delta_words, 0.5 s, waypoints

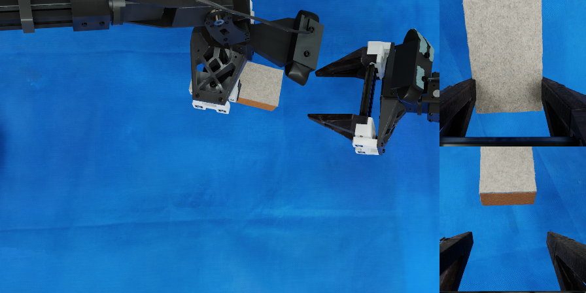R 148 680 240, -91 38 19, 21 0 98, 63. L 13 661 264, 9 100 -1, -22 1 -98, 51. Camera 776, 1 97 23, 100 -1 0

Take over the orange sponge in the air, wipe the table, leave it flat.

R left 12 up 6 away 1 tipleft 1 L left 2 up 8 tipright 1 close 3
